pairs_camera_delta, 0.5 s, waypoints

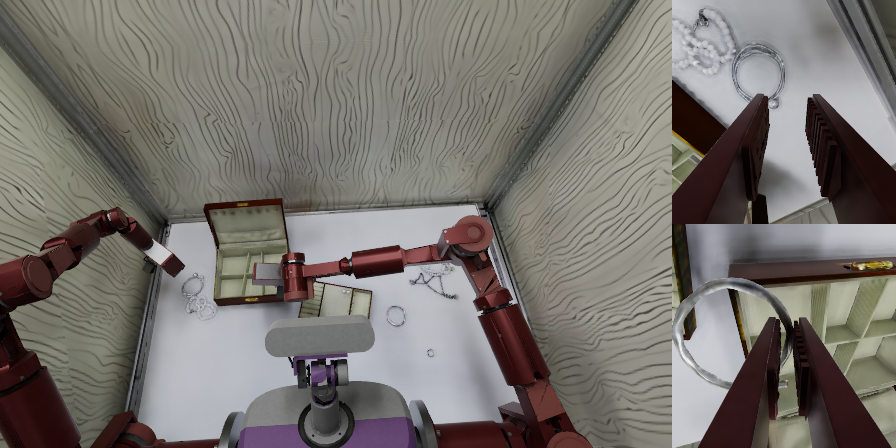R -170 177 1088, -25 33 91, -97 -7 -25, 6. L -496 129 1099, 1 48 88, -82 -49 28, 20. Camera 1142, -1 -49 -87

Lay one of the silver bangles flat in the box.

R: position x=-47 y=-37 z=+27 rotation rx=+0.0 ry=-1.9 rz=-2.6 grip=-6 | L: position x=+0 y=+0 z=+0 grip=-1
